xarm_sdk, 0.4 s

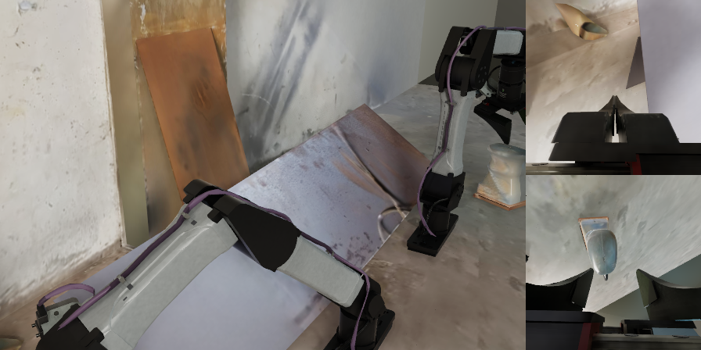R -102 -567 183, 2 -32 -95, -44 -85 28, 87. L 270 596 64, 84 -35 -40, -38 -92 1, 0. Camera -260 922 631, 50 -78 -39, -84 -54 -1
right.set_servo_cartesian([-101.9, -567.1, 182.8, 163.5, -8.8, -24.7])
right.set_gripper_position(850)
left.set_servo_cartesian([269.5, 596.0, 64.4, 178.2, -66.2, -20.8])
left.set_gripper_position(0)

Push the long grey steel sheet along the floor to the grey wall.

right.set_servo_cartesian([-58.1, -521.3, 181.8, 172.2, -10.4, -33.7])
right.set_gripper_position(729)
left.set_servo_cartesian([269.4, 596.0, 64.3, 178.1, -66.2, -20.7])
